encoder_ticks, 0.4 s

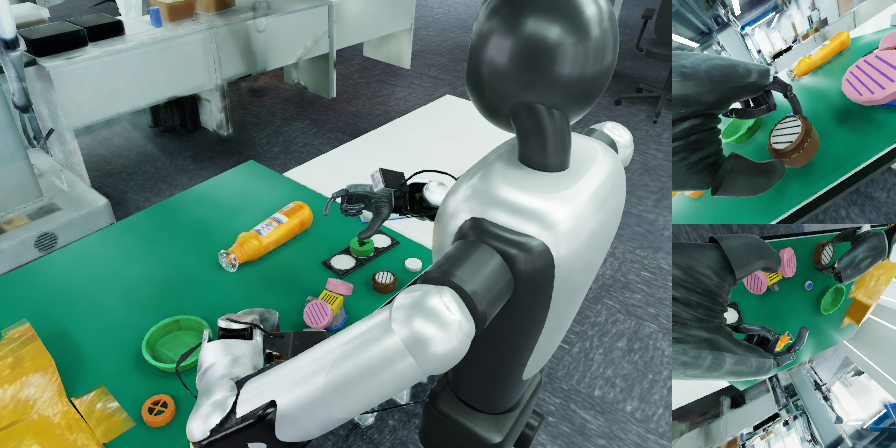R joints -20 -7 24 -99 17 24 5, 379 -31 268, 0 90 -45, 93 16 32, 76, tips 38 90 125, 39 162 138, 23 110 67, 1 114 69, -21 114 67. L joints -47 36 -72 -77 -43 -14 -18, 376 190 65, -1 -11 -99, -79 61 -5, 57, tips 73 -104 124, 74 -149 141, 47 -101 73, 25 -111 71, 5 -114 70. Camera -179 653 886, 53 -62 -58, -76 -65 0
1825,1974,2319,916,2236,2317,2108,76,38,90,125,39,162,138,23,110,67,1,114,69,-21,114,67,1517,2460,1229,1167,1561,1889,1840,57,73,-104,124,74,-149,141,47,-101,73,25,-111,71,5,-114,70

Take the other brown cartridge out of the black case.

1825,1974,2319,916,2236,2317,2108,81,38,91,125,39,161,138,23,110,67,1,114,69,-21,114,67,1494,2483,1204,1175,1511,1881,1821,53,73,-104,124,74,-148,141,47,-101,73,25,-111,71,5,-114,70
